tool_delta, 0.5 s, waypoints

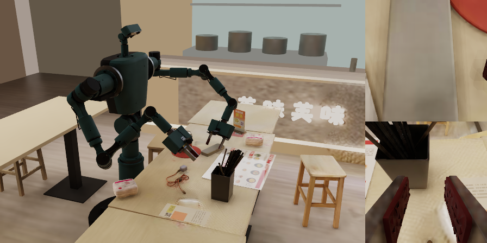R 52 670 1385, 70 65 -30, -39 0 -92, 24. L 184 831 1870, -41 82 -41, -72 -1 70, 86. Camera 868, 0 34 94, 100 0 0

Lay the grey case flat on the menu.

R500500500500500500499 L496499518500500500459
